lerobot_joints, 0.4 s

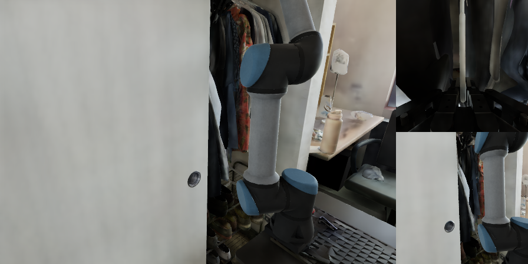R joints -210 -85 35 -69 -77 -23, 520 -80 744, 52 -4 -85, -7 -100 0, 7. Camera -342 732 702, 71 -59 -38, -64 -77 0
{"j1.pos": -209.9, "j2.pos": -85.0, "j3.pos": 34.9, "j4.pos": -68.9, "j5.pos": -76.9, "j6.pos": -22.5, "grip.pos": 8}

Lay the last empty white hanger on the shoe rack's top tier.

{"j1.pos": -211.1, "j2.pos": -86.6, "j3.pos": 36.3, "j4.pos": -70.1, "j5.pos": -75.4, "j6.pos": -23.0, "grip.pos": 0}
